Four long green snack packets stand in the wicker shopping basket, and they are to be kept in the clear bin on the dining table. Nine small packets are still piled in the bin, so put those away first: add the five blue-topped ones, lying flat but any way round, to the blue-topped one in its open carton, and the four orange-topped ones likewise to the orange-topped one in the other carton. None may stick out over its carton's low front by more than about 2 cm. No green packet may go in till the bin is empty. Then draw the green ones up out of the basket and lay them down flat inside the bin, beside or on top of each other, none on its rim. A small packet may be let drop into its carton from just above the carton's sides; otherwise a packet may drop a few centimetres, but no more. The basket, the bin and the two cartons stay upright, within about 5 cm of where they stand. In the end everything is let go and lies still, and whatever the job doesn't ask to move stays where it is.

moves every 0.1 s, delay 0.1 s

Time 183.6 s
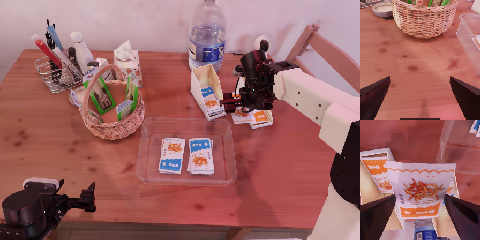C554 R553642368495591541401501487068 L436653309513556582401507511088

R523496517501494501490
R520496516501494501490
R519496516500494501490
R516497515500495502490
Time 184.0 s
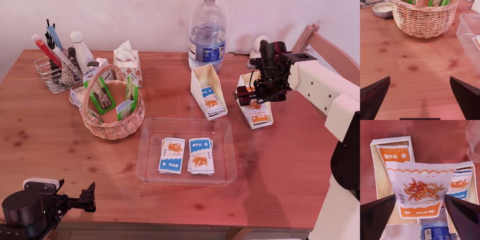C554 R564641375493591541402501482068 L436653309513556582401507511088

R515498515500495502490
R512498515501495502490
R510498515501495502490
R507499514501496502490
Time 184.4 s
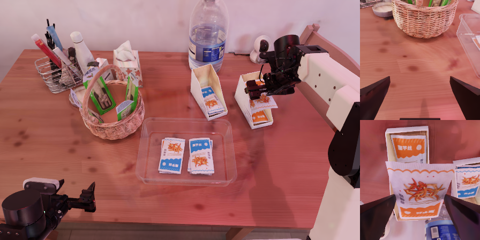C554 R571641380491591541402500478068 L436653309513556582401507511088

R506500514500496501490
R502501514500497501490
R500502514500497502490
R498506509500497502490
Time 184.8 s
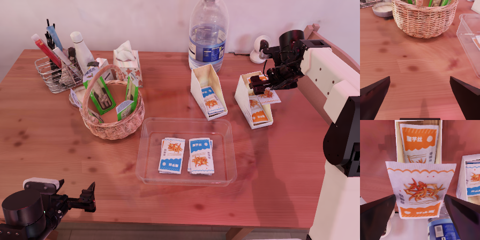C554 R574641385491591540403501476068 L436653309513556582401507511088

R497510505
R497513503
R497516503
R496515503
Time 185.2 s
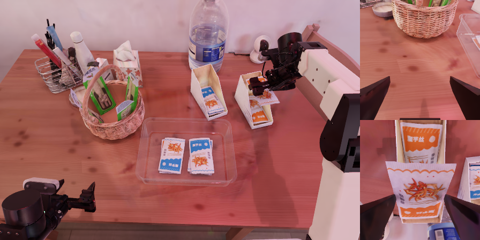C554 R574645386490591539403501474068 L436653309513556582401507511088

R496513503
R496509502501499502514
R496502502502499502512
R496500502502499502509
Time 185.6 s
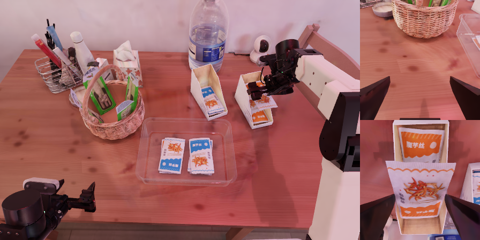C554 R574649387490591539403500474074 L436653309513556582401507511088

R496499502
R497492497
R499486492
R501474485
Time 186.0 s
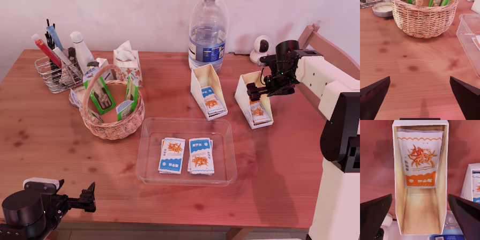C554 R574648386490591540403501474079 L436653309513556582401507511088

R502468480
R500478486
R498493494
R497502498
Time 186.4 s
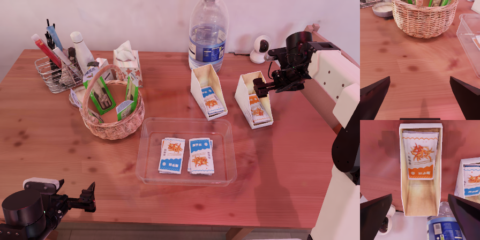C554 R576639381490590541403501474079 L436653309513556582401507511088

R496501500
R496501500
R496501500
R496500501
R496500500
R496500500
R496500501
R496500501
R496500500
R496500500
R496500501
R496500501
R496500501
R496500501
R496500501
R497500501
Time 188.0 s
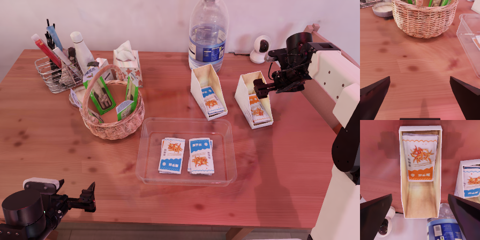C554 R576639380489591541403500474079 L436653309513556582401507511088

R498499501
hold
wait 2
R489505492500501500500
R480511484499502500500
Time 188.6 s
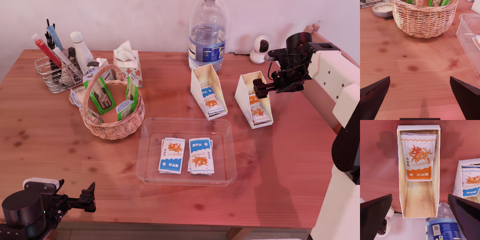C554 R575640380488591540404499473079 L436653309513556582401507511088

R475512480499504500500
R477509482500505499500
R477506482500505499500
R477505481500505499500
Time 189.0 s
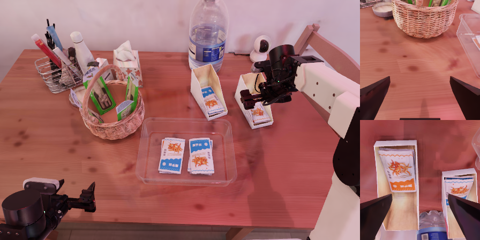C554 R565645372489592539403499475079 L436653309513556582401507511088

R476504480500506500506
R476503481500506500506
R476502481500506499505
R476501481500506499500
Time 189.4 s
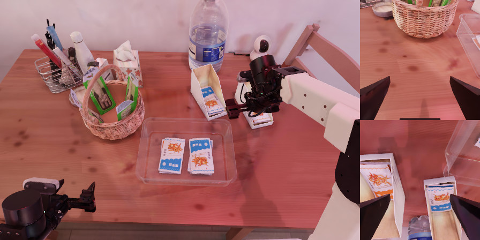C554 R554647364490592538402498479085 L436653309513556582401507511088

R476501480500506499500
R477501480500506499500
R478502480500506499500
R478503480500506499500
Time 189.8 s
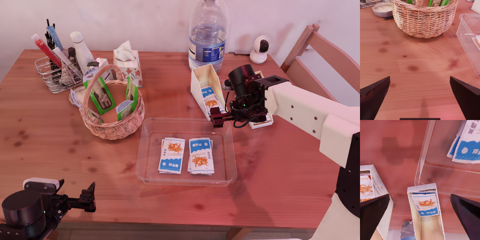C554 R543647356492592537402499482086 L436653309513556582401507511088

R480504481500506499500
R482505481500506499500
R485506483500506499500
R486506484500505499500
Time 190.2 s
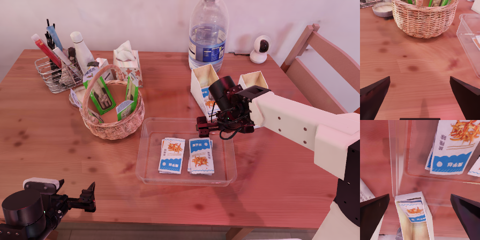C554 R534650349494593536401499486086 L436653309513556582401507511088

R488506486500505499500
R489507487500505499500
R495505493501504499500
R497505494501503499500
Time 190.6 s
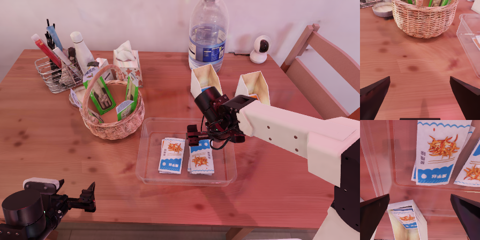C554 R527652343495593535401499490086 L436653309513556582401507511088

R498505495501503498500
R496505494501503498500
R500503497501503499500
R502503498501503499500
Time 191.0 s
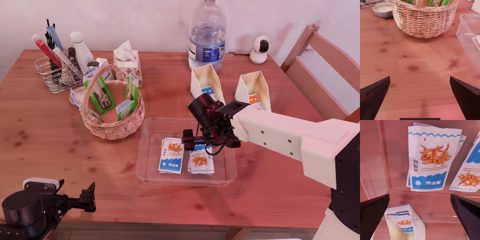C554 R525654340496593535400499491086 L436653309513556582401507511088

R502504499
R500505498
R500506498
R500506498
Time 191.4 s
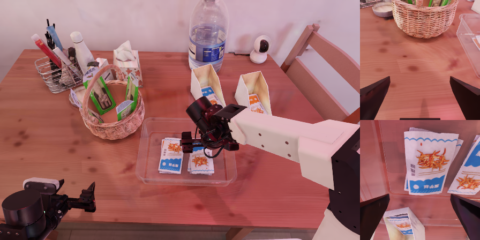C554 R524656339496594535400499492086 L436653309513556582401507511088

R502504499
R503501501
R504500502
R504500501
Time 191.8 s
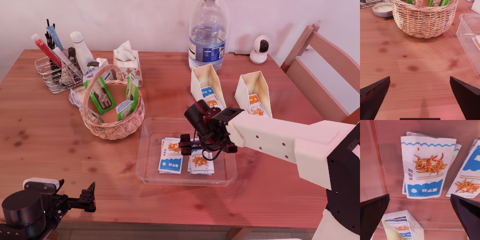C554 R523657339496594535400499492086 L436653309513556582401507511088

R504499501
R504499502
R504499501
R504499501
R504499501
R504499501
R504499501
R504499501
R504499501
R503500501
R502500500
hold
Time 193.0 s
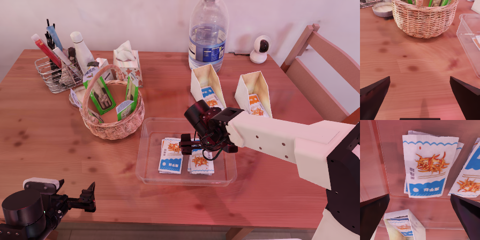C554 R524657339497593536400500493086 L436653309513556582401507511088

hold
R497507498
R493516495
R492520496
R494520498
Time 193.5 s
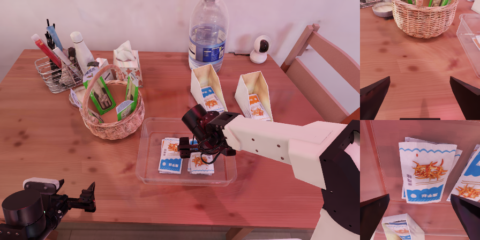C554 R523661338498593536400501493086 L436653309513556582401507511088

R497517501
R498517501
R499511501
R500507501
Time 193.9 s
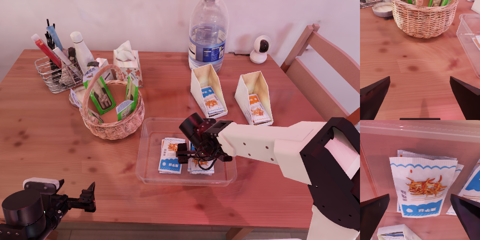C554 R522668337498593536400501493086 L436653309513556582401507511088

R500503502
R500503501
R500502501500500500464
R501501501500500500464
